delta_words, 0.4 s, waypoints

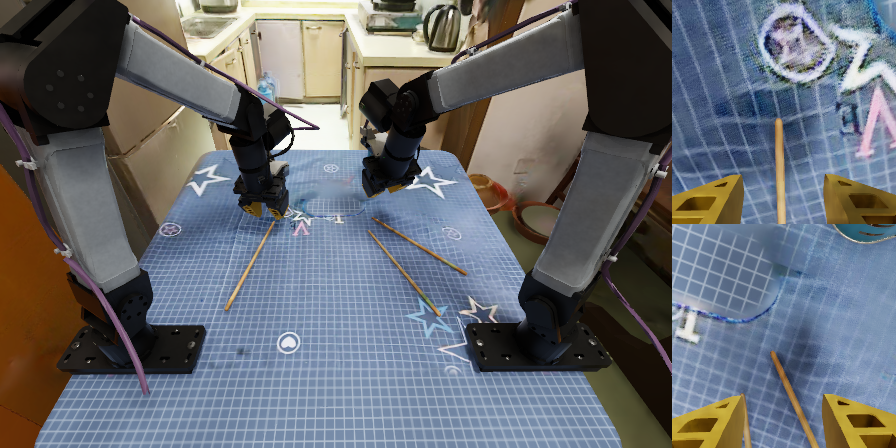R 102 384 557, -11 93 36, 93 -3 36, 36. L -148 429 531, 6 99 12, 98 -4 -21, 36. Camera 478, 0 66 76, 100 0 0

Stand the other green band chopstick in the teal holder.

R right 4 down 39 near 68 tipnear 18 ccw 3 tipright 5 open 1 L down 1 near 1 tipaway 0 close 1
